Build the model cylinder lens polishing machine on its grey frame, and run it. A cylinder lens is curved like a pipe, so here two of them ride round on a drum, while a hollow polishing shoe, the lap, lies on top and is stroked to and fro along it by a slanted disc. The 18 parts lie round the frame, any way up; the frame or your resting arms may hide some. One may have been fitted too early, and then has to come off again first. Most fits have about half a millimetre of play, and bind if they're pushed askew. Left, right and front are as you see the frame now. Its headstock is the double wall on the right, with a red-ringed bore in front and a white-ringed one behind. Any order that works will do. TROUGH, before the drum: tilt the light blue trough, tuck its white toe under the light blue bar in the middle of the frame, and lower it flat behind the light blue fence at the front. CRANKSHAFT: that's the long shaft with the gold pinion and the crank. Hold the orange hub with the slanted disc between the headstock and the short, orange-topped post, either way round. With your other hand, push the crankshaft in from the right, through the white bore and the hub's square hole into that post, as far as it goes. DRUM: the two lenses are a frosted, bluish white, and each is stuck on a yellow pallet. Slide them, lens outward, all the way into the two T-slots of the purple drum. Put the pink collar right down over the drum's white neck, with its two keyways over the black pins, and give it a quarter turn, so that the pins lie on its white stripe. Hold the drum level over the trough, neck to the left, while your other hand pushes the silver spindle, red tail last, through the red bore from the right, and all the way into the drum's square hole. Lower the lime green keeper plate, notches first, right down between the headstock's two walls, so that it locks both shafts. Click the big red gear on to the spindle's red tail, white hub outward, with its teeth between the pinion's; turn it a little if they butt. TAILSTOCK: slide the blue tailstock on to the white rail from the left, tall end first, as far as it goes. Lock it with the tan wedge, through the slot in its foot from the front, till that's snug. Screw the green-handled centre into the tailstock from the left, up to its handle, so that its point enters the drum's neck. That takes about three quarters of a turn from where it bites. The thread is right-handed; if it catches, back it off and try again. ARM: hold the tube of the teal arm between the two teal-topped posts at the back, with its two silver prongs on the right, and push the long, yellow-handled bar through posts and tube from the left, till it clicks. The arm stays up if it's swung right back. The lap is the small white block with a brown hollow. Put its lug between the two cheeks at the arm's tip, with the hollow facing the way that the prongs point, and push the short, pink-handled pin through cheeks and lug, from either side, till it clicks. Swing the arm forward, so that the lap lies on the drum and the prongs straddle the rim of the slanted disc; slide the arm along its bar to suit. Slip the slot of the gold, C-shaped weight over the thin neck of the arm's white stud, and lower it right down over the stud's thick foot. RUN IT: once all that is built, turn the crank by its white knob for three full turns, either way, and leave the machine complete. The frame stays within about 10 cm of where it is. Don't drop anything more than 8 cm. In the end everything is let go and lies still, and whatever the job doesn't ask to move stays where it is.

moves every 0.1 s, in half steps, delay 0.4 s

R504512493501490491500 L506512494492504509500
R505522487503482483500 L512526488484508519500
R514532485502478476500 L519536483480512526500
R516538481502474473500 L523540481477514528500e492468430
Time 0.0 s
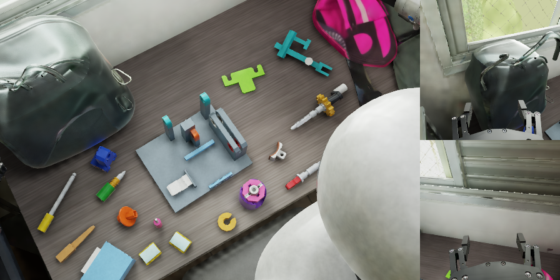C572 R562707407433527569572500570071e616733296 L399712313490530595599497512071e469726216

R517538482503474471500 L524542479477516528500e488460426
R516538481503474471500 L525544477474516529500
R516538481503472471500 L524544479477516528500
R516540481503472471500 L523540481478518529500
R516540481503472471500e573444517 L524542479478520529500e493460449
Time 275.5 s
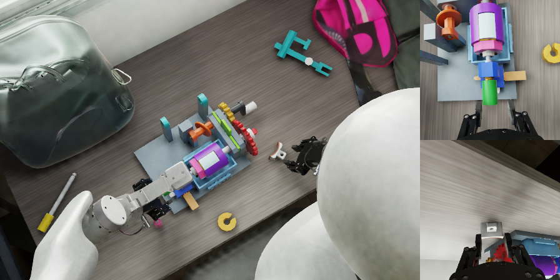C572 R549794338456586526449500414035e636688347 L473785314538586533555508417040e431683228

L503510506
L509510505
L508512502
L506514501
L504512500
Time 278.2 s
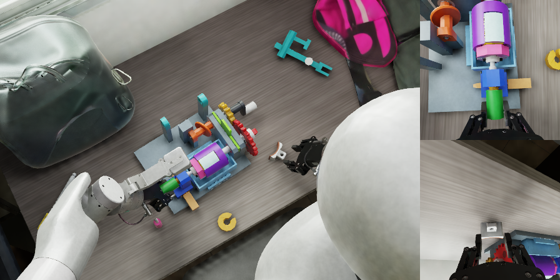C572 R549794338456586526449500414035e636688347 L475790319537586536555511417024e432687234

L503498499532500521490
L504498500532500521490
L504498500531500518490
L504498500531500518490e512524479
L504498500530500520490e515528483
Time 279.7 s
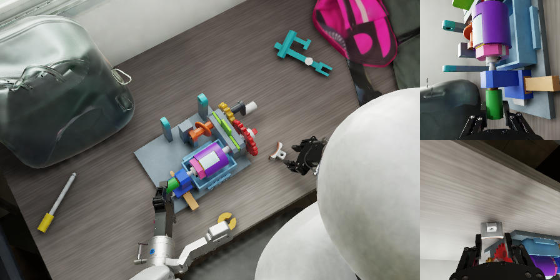C572 R549794338456586526449500414035e636688347 L475789319498536593523591466024e441703223

L504498500532500521490e551554500
L504500500533500519490
L503500502519500511490
L503500502505500503490
hold
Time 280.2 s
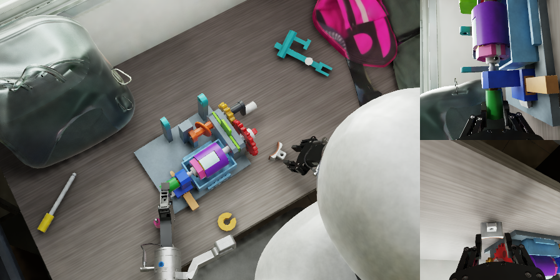C572 R549794338456586526449500414035e636688347 L475789319494508600504600493024e449714225

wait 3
L502500501500500500514
L501500498500500500511
L501500498500500500509
hold
hold
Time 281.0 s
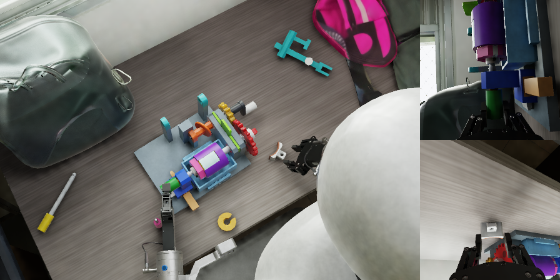C572 R549794338456586526449500414035e636688347 L475789319494499600500600501024e455719226

hold
L498500487491500495506
L499498474484500491506
L498496468481500489505
L499494469482500487500
L497492477477500484500e471456462
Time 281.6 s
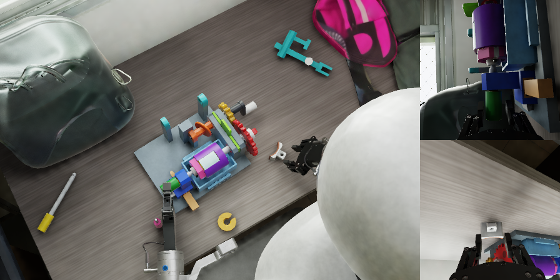C572 R549794338456586526449500414035e636688347 L476789318494503600502600497037e453717224

L497492485470500480500e467446462
L496486495469498477500
L496484502469498477500
L496482507471500478500
L494484506471500478500
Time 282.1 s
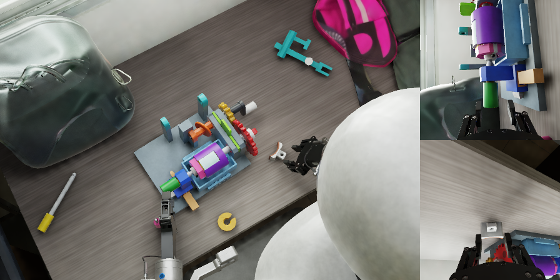C572 R549794338456586526449500414035e636688347 L476788312496527596516595474039e445706218

L493486508468500479500
L494486510468500479500
L493482512471500478500
L493484512473500479500
L491486511472500481500
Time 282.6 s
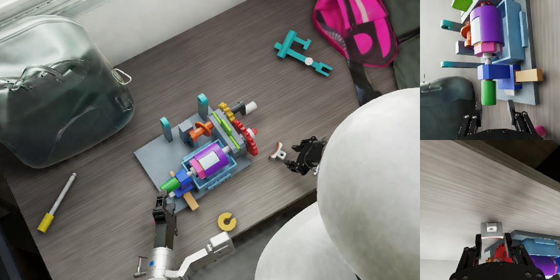C572 R549794338456586526449500414035e636688347 L476787312503552585533580450039e439695214

L493486512470500480500
L492486514471500478500
L491486516471500478500
L487490514470500480500
L488490516472500481500e498512524
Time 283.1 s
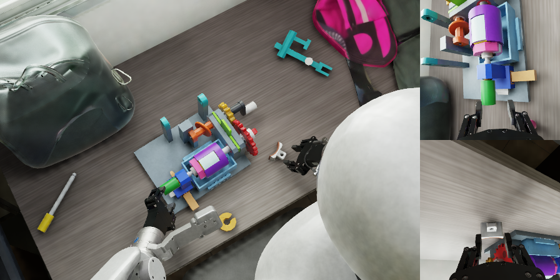C572 R549794338456586526449500414035e636688347 L475786313515573566546554430039e436688215

L492498518472498481500e500520532
L493504519470498480500
L498510520470500480500
L499512522473498482500
L500510516482498487500
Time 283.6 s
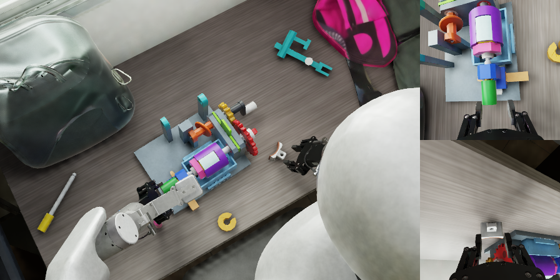C572 R549794338456586526449500414035e636688347 L474784314531584544554522419039e434688221

L500508512494500494500
L502510508
L506512506
L505514503
L505514503
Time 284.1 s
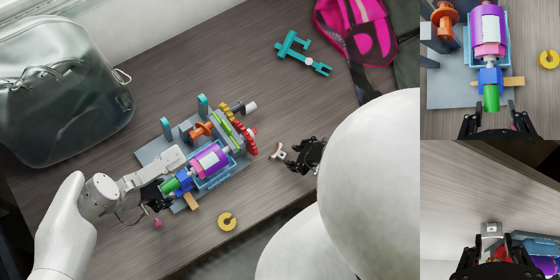C572 R549794338456586526449500414035e636688347 L474787317542586527556499417039e434692230

L506510501
L504506500
hold
hold
hold
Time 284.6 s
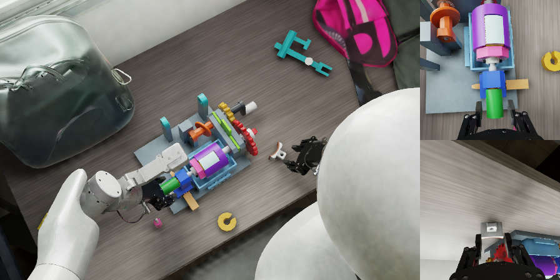C572 R549794338456586526449500414035e636688347 L476790318543586527555499417039e435694232

L498502499499500502461
L500500500500500500461
L500500500500500500472
L500498500500500500477
L500498500500500500477
L500500500500500500477
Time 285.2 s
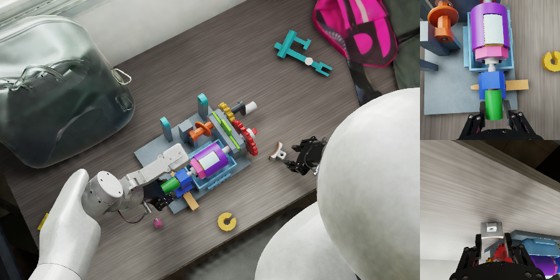C572 R549794338456586526449500414035e636688347 L476790318542587527555499417024e435694232

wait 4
L501502503516500505490
L502504504533500508490
L503502499534500513490
L503500499531500518490
L503500499530500520490
L503500499530500520490
L503500499530500520490
